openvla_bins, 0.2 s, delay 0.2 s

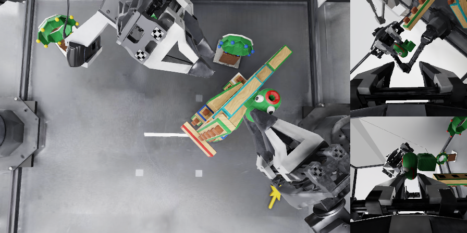R 110 3 334, -61 -78 14, -2 19 98, 24. L 40 -76 328, 77 56 30, 13 -61 78, 52. Camera 712, 1 -9 -100

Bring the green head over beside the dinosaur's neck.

117 133 126 127 128 127 0 128 128 128 128 128 128 233
